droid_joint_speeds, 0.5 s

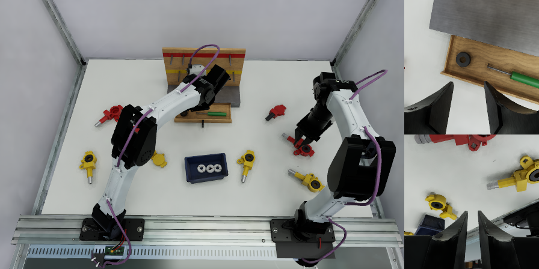R joints -6 94 77 -74 -1 42, 261 -307 125, -1 1 -100, -75 -67 0, 14. L joints -39 127 112 -53 -37 -43, 432 60 97, 60 29 -75, 25 -95 -17, 44. Camera -174 16 938, 50 0 -87, 1 -100 0

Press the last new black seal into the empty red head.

[0.00, 0.00, 0.00, 0.00, 0.00, 0.00, 0.86, 0.06, 0.04, -0.05, -0.01, -0.04, -0.41, 0.51]
